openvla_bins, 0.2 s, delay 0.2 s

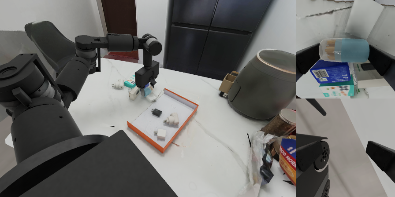R 403 915 555, 16 56 82, 69 53 -49, 86. L -3 -53 856, 0 70 71, -62 56 -56, 85. Base. Head 50 46. Camera 607, 0 -70 -72

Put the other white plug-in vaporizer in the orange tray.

128 128 128 128 128 128 255 128 115 115 128 128 128 178 128 128 128 128 128
